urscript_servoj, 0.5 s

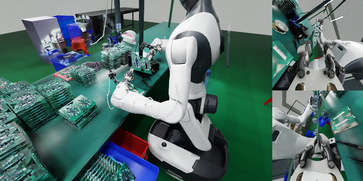R joints -61 -42 60 -104 27 -23 72, 312 -63 237, -18 96 -21, 61 -6 -79, 4. L joints 99 -54 -98 -100 -41 -33 -74, 320 201 255, 27 -95 17, -45 3 89, 40. Camera -118 861 703, 40 -67 -62, -86 -51 0
servoj([-1.0728, -0.7403, 1.0489, -1.8109, 0.4644, -0.3996, 1.2507]) # right
rq_move(247) # right
servoj([1.7322, -0.9500, -1.7042, -1.7527, -0.7123, -0.5789, -1.2886]) # left
rq_move(171) # left

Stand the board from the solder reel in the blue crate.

servoj([-1.0761, -0.7201, 1.0054, -1.7808, 0.5809, -0.3990, 1.2635]) # right
rq_move(255) # right
servoj([1.6277, -0.8165, -1.5948, -1.7475, -0.7075, -0.5842, -1.2983]) # left
